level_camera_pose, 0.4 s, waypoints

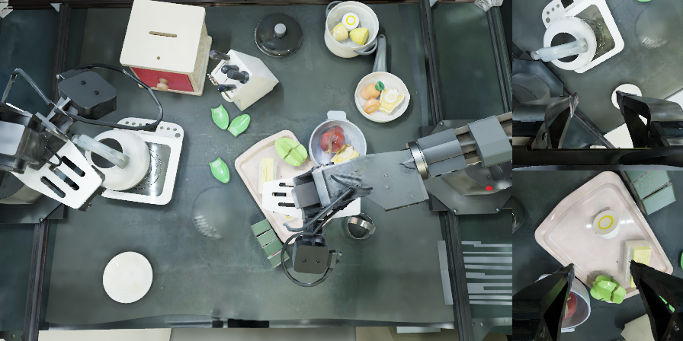R 88 609 69, -1 100 2, -100 -1 7, 56. L -249 465 84, -2 100 -1, 79 1 -61, 43. Camera 708, 1 98 20, 100 -1 0
R522652267499600502400499507056 L438616271498600499579501439043

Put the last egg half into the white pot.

R519658263498600501400498504057
